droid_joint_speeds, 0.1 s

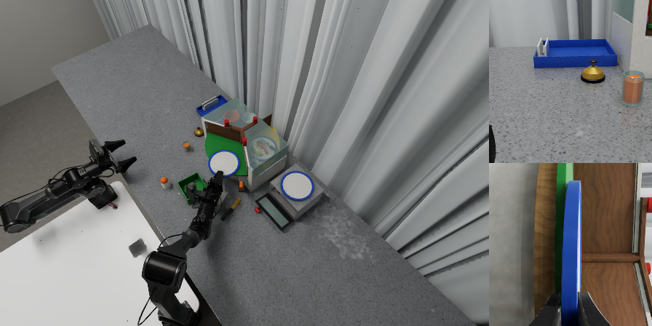R joints 31 100 -42 -6 -50 -82, 395 -26 104, 81 58 -5, 5 2 100, 6. L joints -4 1 2 8 6 -11, 177 312 93, 100 -5 -6, -5 -100 0, 100. Camera 111 -516 1065, 34 41 -84, 77 -64 0

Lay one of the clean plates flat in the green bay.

[0.00, 0.00, 0.00, 0.00, 0.00, 0.00, 0.70, 0.00, 0.00, 0.00, 0.00, 0.00, 0.00, 0.00]
